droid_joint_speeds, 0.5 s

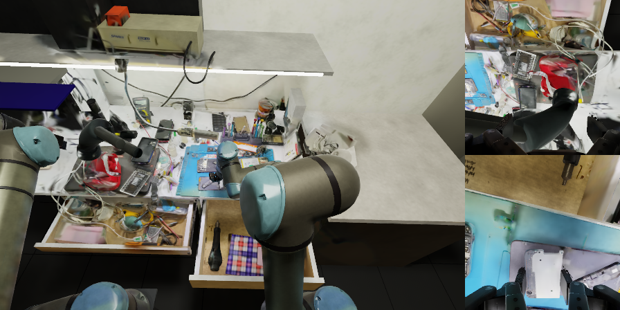R joints 108 -64 115 -156 -92 6, 529 6 32, 25 6 -97, -22 98 0, 42. L joints 107 -117 110 -112 -99 15, 368 506 425, 50 -1 -87, 0 100 -1, 87. Camera -79 -17 920, 65 -2 -76, 1 -100 3

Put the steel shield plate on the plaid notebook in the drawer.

[0.10, -0.40, 0.48, -0.14, -0.19, 0.69, 0.98, -0.80, -0.53, 0.77, -0.47, 0.50, -0.44, 0.00]
